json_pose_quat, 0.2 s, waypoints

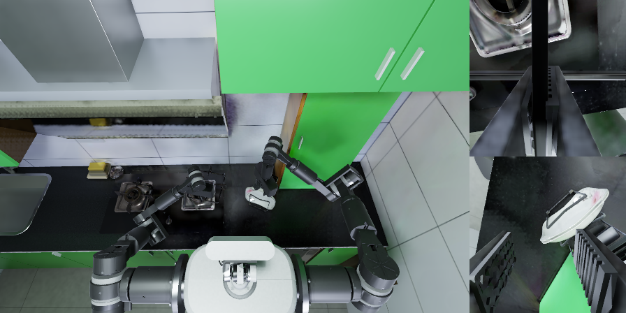R 435 -120 343, 1 1 -100, 91 42 1, 40. L 459 198 205, 1 0 -100, -21 -98 -1, 5. Camera -94 2 1419, 56 1 -83, 0 -100 -2
{"right": {"position": [0.435, -0.120, 0.343], "rotation": [0.001, 0.539, 0.842, 0.004], "gripper": 0.040}, "left": {"position": [0.459, 0.198, 0.205], "rotation": [0.002, -0.995, 0.103, -0.003], "gripper": 0.005}}

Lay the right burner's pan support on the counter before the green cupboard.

{"right": {"position": [0.436, -0.120, 0.344]}, "left": {"position": [0.459, 0.183, 0.235], "rotation": [0.000, -0.990, 0.138, -0.007], "gripper": 0.000}}
